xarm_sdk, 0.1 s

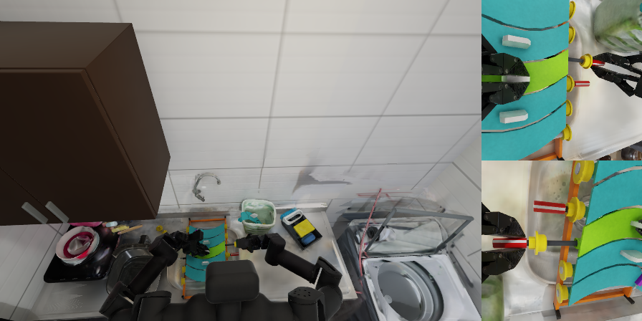R 452 -65 45, 31 42 -85, 92 8 38, 17. L 387 143 83, 4 -59 -81, -100 -7 1, 8. Camera -107 -14 1352, 70 -3 -72, -1 -100 3
right.set_servo_cartesian([452.4, -64.8, 44.6, 156.0, -21.2, 103.9])
right.set_gripper_position(141)
left.set_servo_cartesian([386.9, 143.3, 83.0, 179.4, -36.2, -85.4])
left.set_gripper_position(67)

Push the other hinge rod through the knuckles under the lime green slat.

right.set_servo_cartesian([451.7, -53.6, 44.6, 156.1, -21.2, 103.9])
right.set_gripper_position(0)
left.set_servo_cartesian([387.0, 143.4, 83.1, 179.5, -36.2, -85.4])
left.set_gripper_position(0)
